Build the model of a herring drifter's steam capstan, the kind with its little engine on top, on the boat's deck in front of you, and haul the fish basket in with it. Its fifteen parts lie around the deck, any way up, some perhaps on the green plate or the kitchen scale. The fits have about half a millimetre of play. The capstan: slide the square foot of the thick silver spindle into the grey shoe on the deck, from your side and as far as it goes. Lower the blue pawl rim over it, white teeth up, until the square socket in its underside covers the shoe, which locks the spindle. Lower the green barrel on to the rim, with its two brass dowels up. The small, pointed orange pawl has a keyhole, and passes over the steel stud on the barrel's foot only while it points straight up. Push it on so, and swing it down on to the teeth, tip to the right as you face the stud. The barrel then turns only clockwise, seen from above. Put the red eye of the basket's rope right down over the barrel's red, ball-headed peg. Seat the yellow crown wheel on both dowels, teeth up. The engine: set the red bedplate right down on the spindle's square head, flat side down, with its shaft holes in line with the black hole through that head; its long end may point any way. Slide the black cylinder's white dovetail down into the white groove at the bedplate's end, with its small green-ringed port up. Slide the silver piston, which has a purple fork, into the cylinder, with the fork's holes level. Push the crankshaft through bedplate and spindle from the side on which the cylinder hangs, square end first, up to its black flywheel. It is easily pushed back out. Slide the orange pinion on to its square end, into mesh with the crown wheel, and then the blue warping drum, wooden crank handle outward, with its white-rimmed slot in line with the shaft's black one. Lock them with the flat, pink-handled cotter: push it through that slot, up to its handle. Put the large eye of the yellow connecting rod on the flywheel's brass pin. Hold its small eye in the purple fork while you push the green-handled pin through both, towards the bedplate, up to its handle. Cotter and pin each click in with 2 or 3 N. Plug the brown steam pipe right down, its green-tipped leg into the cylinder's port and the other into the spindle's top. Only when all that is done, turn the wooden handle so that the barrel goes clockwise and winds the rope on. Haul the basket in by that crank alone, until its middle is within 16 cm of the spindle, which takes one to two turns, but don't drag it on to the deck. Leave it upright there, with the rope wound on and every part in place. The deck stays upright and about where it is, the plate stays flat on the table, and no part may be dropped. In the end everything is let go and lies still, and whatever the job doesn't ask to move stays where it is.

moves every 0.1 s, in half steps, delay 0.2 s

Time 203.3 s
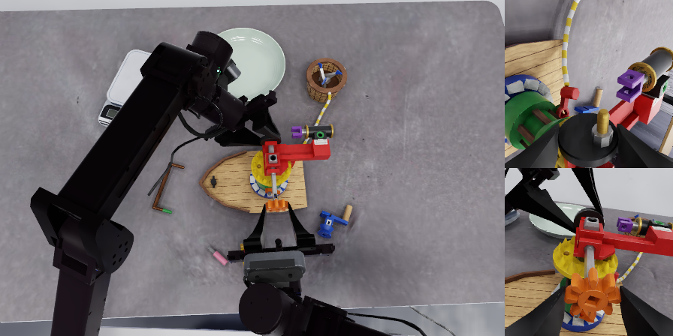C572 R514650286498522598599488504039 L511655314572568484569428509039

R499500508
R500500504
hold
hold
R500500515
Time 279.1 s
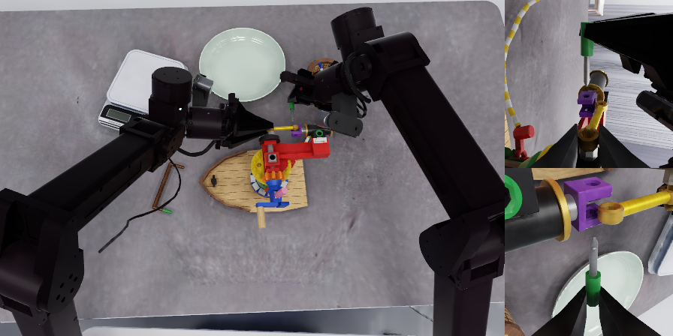C572 R517654335445581519417444498009 L512651319597522506522403507015

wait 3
L501500498500500511490
L500500500499500519490
L501502498499498523490
L499506497499498523490
L499506497498500514490
L497504497499502508490
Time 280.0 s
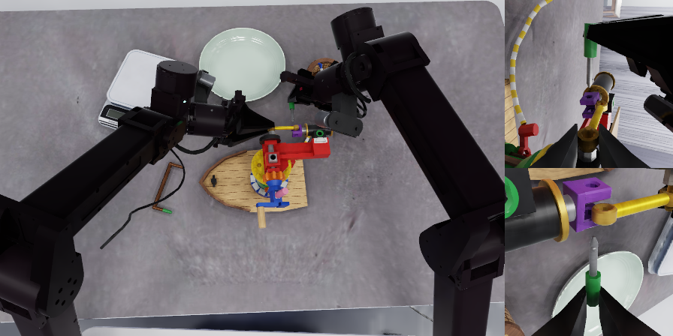C572 R517654335445581519417444498009 L512651320595531507530405508015

L498504499
hold
hold
hold
hold
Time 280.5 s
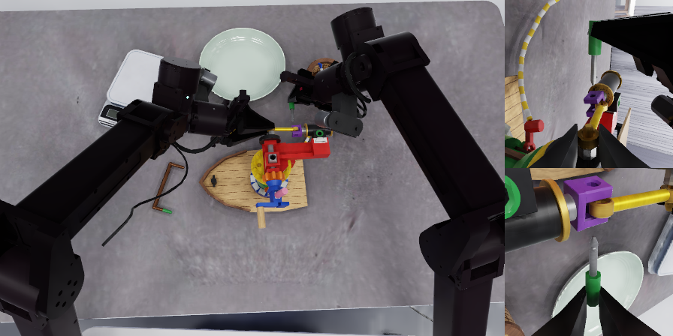C572 R517654335445581519417444498009 L512651319593537506537407508015

L500502500500500506490
L498502499499498513490
L499504497498498514490
L499504497499500517490
L498502499499500517490
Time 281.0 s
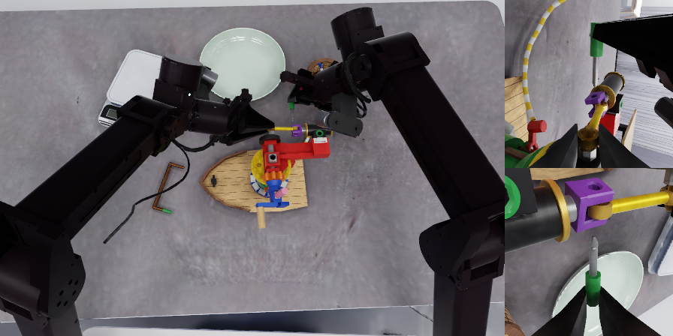C572 R517654335445581519417444498009 L512651319591541506541409508015

L499504497499500519490
L499504497499500513490
L498504499
hold
hold
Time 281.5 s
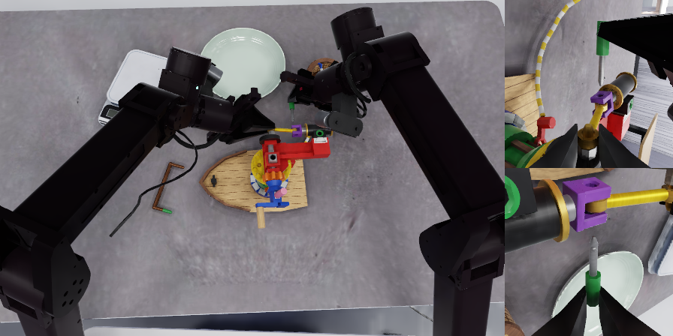C572 R517654335445581519417444498009 L512652319586551506551414508015

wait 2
R502500496
R501500492501498498492
R500498489503496499492
R500492489504494500492
R499492493504496500492
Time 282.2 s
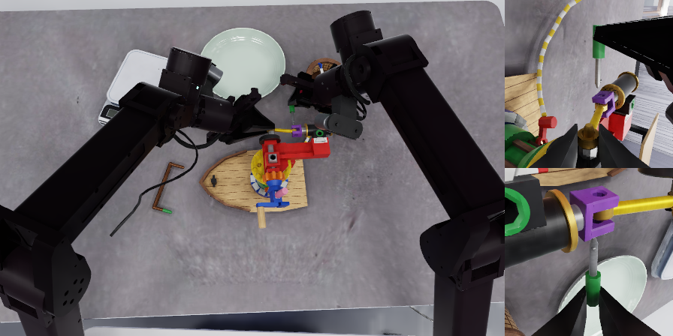C572 R517655334445582518417445499009 L512652319585552506551415508015

R497492497
R497492501
R497492501
R498492499
R498494499
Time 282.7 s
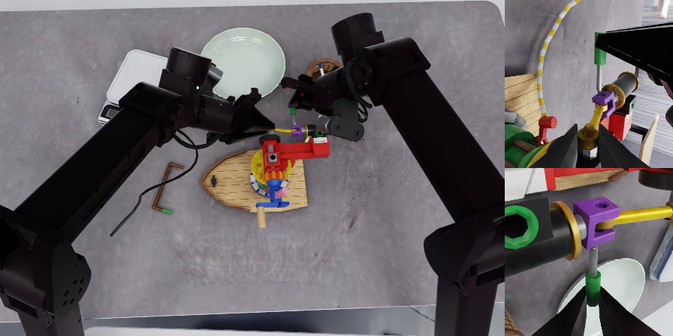C572 R517655333445582518417445497009 L512652319585552506551415508015

R498494499
R498496499
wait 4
R502498496
R500500494
R501500492
R500502494
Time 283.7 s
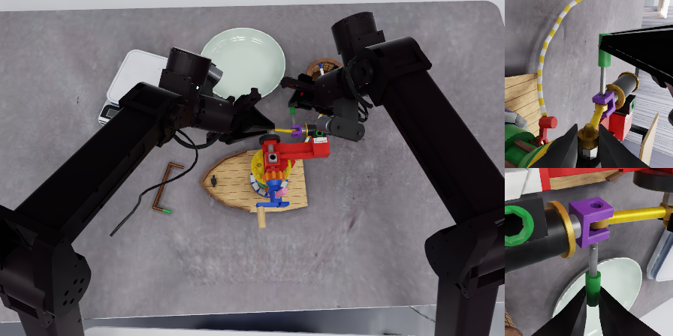C572 R517654333445582518417445496009 L512652319585552506551415508015

R498502495
R497500497
R498502495
R499502493
R499502491
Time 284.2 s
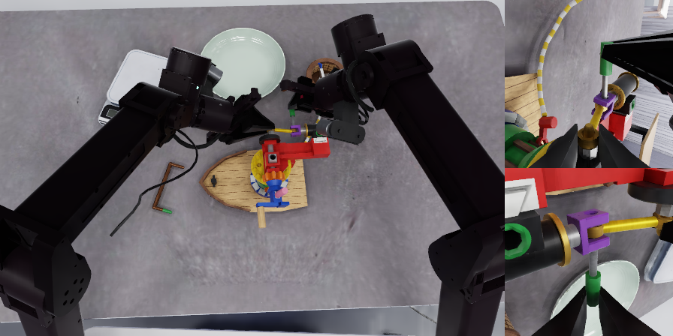C572 R517653331445582518417445495009 L512652319585552506551415508015

R500504489
R499504491
R499504493
R499504493
R500504494
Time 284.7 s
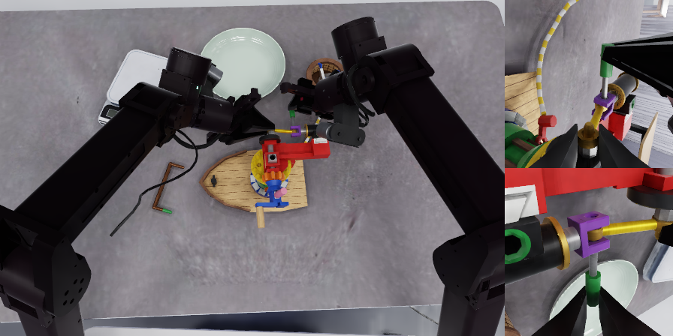C572 R517653331445581520417445495009 L512652319585552505551415508015

R500504494
R498504495
R498504495
R500502496
hold
hold
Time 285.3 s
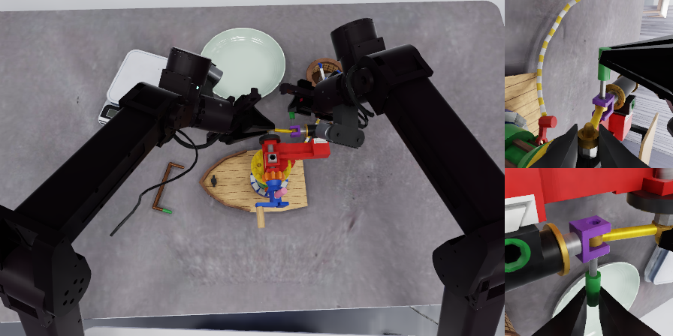C572 R517654330446582519416445496009 L512652319585552506551415508015

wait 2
R500498496
R501498492
R500498494504500500492
R500496496506502500492
R500498494
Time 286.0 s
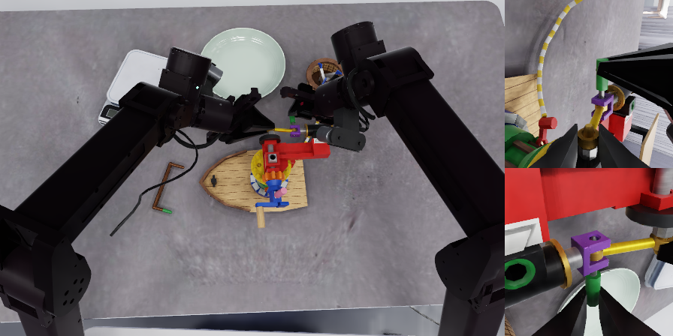C572 R517654328445582517417445496009 L512652319585552506551415508015

R499500491
R500500494
R500498494
R502498496
hold
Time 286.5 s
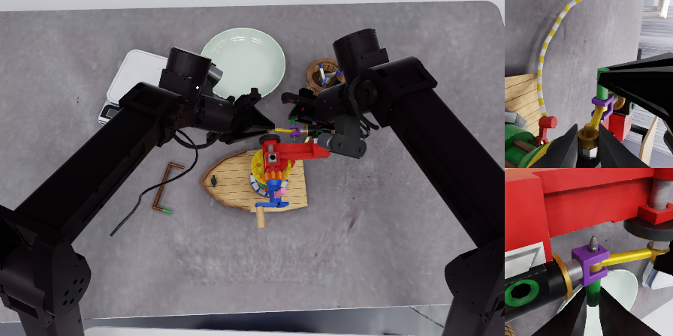C572 R517654326445581519417444496009 L512652319585552506551415508015

hold
hold
R498500499499500497514 L500502500500498500514
R498500499501500498508 L500502500500498500506
hold
R503502503 L504492495
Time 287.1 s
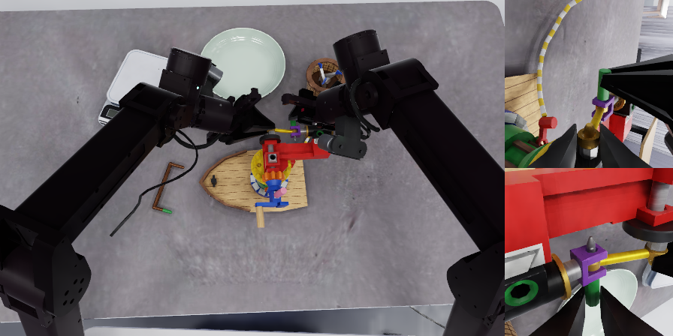C572 R517653325445581519417445496014 L512653319585552507552415508019

R503502503 L502494494
R503502503 L502494496
R503502503 L502494496
R503502503 L502496496
R503500503
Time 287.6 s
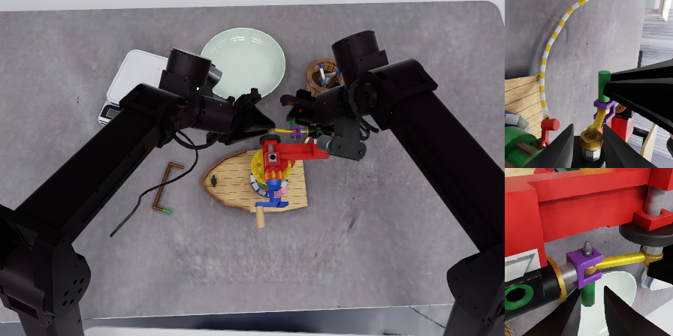C572 R517653325445581519417445496017 L512653320585552507552415509020

hold
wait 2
R512482496500500500507
R525462491500500500507
R531448482494514510505
R529442477487530521500
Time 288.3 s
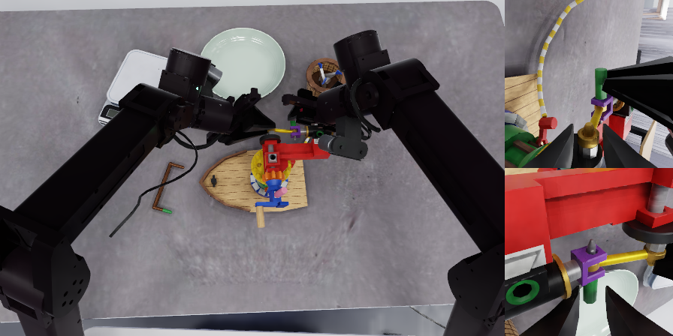C572 R518652325446582520416445496021 L512652319585552507551415509020

R515454463476546533500
R505462457471554540500
R494468456468556545500 L483490499
R491468459467556549500 L466480499
R489470463464552552500 L437472496501504507500
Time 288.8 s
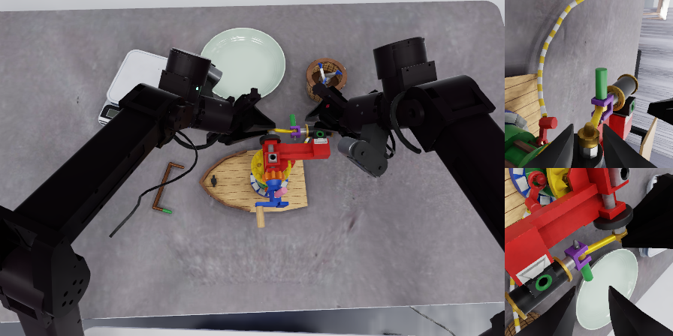C572 R524641318438574527432433528024 L512652319585552506551415509020

R491470464461550553500 L422472490504506517500
R490472466458546554500 L404498471506512537500
R488472465458542556500 L390524457507516552500
R488472465455538557500 L386546451506520563500
R488472465452534558500 L389552450509522568500
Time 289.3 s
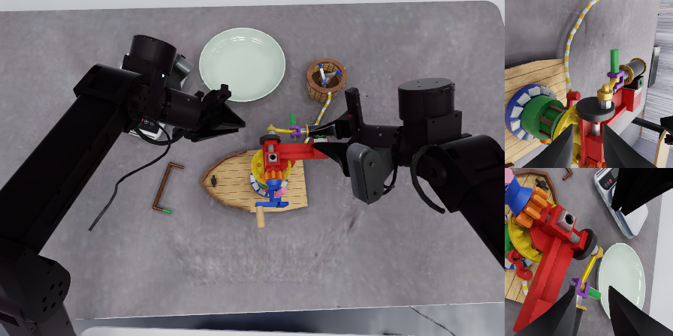C572 R523635310426557536479430569024 L495648316577563504563423505020

R488470465450530557500 L394552452511522569500
R490470466449526557500 L393552454510522571500
R490470466447520556500 L397554456507520568500
R491472464444518557500 L401554457506520563500
R490472461443514554500 L415554465507516552500
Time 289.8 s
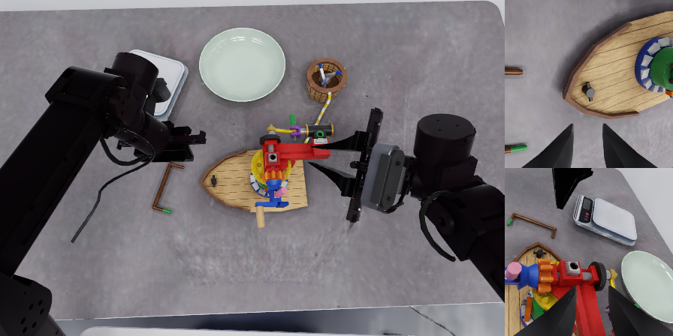C572 R523632303416538538525464590024 L469660304535594500593465489020

R489470463443510554500 L428554475507514542500
R491470464441506554500 L456550491506510528500
R492470462440502551500 L475548498506508522500
R491468459439498548500 L490528504505504513500
R491468458440494547500 L495512502502502505500
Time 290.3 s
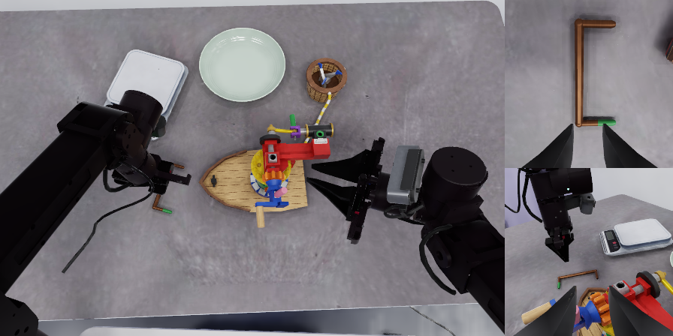C572 R523629295408519534538523590024 L453673297502600500597498477020

R490470455437490543500 L497502503
R489470452437486543500 L496502500
R488468450437482539500 L496502500
R489466448435480536500 L496502500
R487466447437478532500
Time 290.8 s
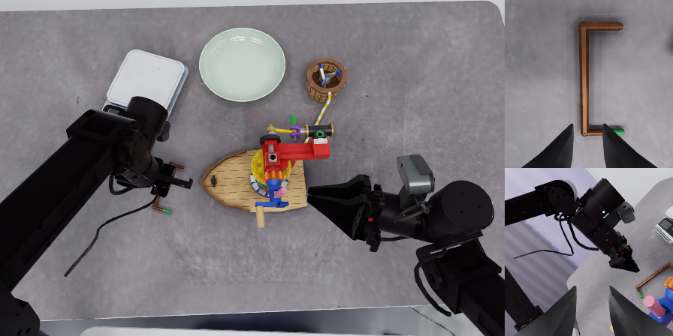C572 R521627285403501524517575564024 L452675297499600502597501475020

R483470446438476529500
R479470450445476523500
R475470455451478519500
R468476472462482513500
R465480486469486511500
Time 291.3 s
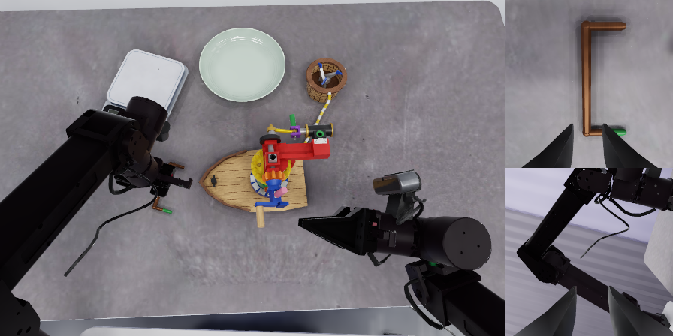C572 R516624273401488509490598518024 L452675297499600502597502476020

R479484498484494507500
R494486500
R500488500
R500492500
R500492500
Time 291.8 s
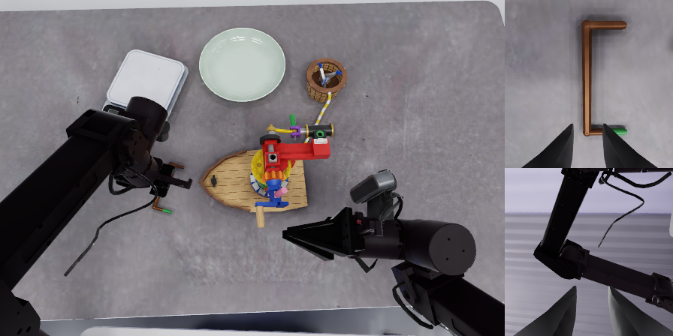C572 R511622269401485503485599498024 L451675297499600502597502476020

R500492500
R500494500
hold
hold
hold
hold
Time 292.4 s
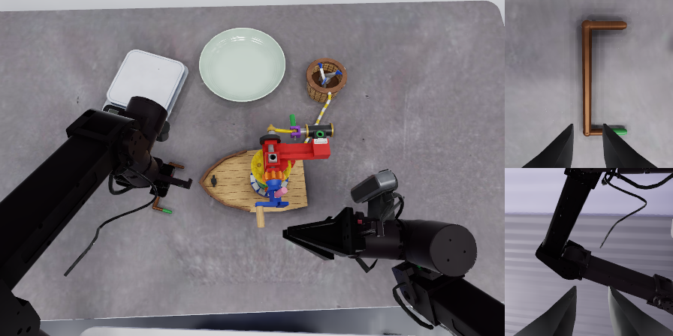C572 R511622270401484504484599499024 L451675297499600502597502476020

hold
L499518502
L499536502
L499550502
L500554504
L500544506
